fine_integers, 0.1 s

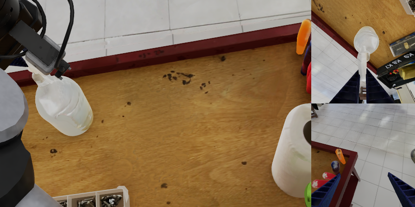R 432 -220 145, 78 12 -62, 15 -99 -1, 103. L 524 399 242, 14 4 -99, -62 79 -5, 14. Camera 67 190 796, 48 3 -88, -25 -95 -17
43247,-21996,14497,-27567,-1977,-13398,10340,52411,39894,24172,-9834,28288,-108,1357

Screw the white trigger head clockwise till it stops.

43247,-21995,14497,-27567,-1977,-13398,10340,52240,39835,23491,-8332,28832,44,0
